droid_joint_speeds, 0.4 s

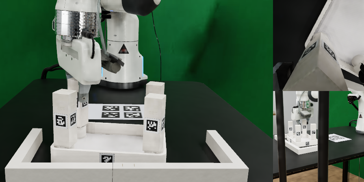R joints 27 25 -40 -134 28 151 82, 492 -137 111, -1 -2 -100, 95 30 -1, 67. Camera 1151 -107 276, -96 14 -24, 13 99 3

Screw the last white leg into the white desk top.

[-0.43, -0.10, 0.41, -0.03, -0.25, 0.08, -1.86, 0.15]
